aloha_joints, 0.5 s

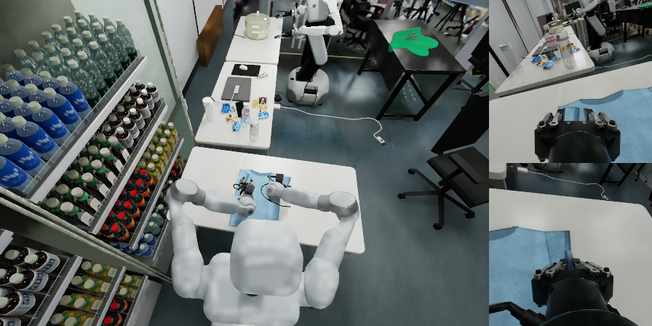R joints 27 61 -87 88 138 -3 71, 617 -209 48, 53 -35 -77, -26 -93 25, 12. L joints -28 -70 95 -97 -108 -9 -66, 636 51 94, 87 0 -50, -13 -96 -24, 39. Camera -90 23 1309, 57 4 -82, 7 -100 0
[-0.481, -1.215, 1.661, -1.695, -1.893, -0.156, -1.148, 0.44, 0.478, 1.073, -1.512, 1.534, 2.401, -0.045, 1.233, 0.13]

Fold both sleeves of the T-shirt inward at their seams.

[-0.647, -0.927, 1.702, -1.919, -1.953, 0.042, -0.872, 0.45, 0.544, 1.168, -1.580, 1.585, 2.355, -0.039, 1.275, 0.00]
